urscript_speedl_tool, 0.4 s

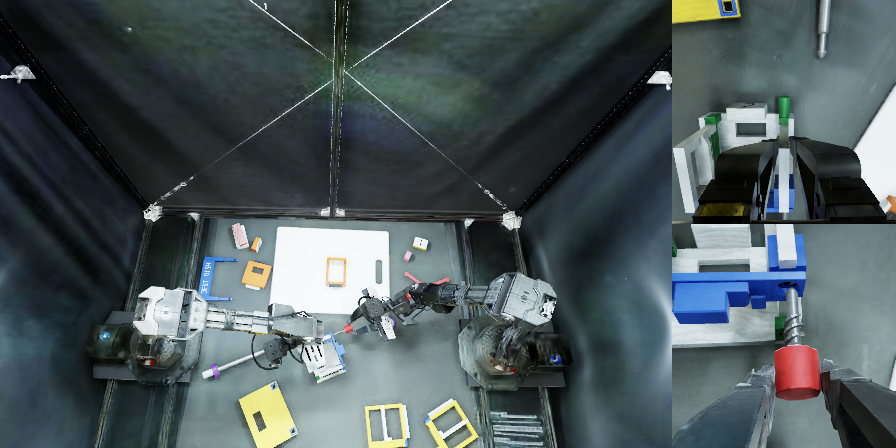R 72 1186 229, -80 52 -30, -36 0 93, 19. L -43 1188 181, -6 100 -2, -39 -1 92, 9. Camera 1254, 2 91 42, 100 -3 0

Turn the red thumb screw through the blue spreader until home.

speedl(in_tool([0.009, -0.003, 0.027, 0.03, -0.01, 0.02]), a=5) # right
rq_move(255) # right
speedl(in_tool([0.000, 0.000, 0.000, 0.00, 0.00, 0.00]), a=5) # left
rq_move(255) # left
